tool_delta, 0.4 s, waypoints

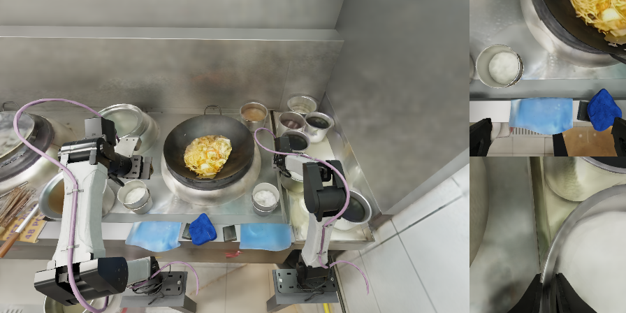R 235 789 609, 21 80 56, 98 -18 -11, 8. L -316 551 398, 1 89 46, 100 -1 -1, 90. Camera 917, 0 77 64, 100 -1 0

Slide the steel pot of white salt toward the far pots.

R507502490499501500553 L500500500
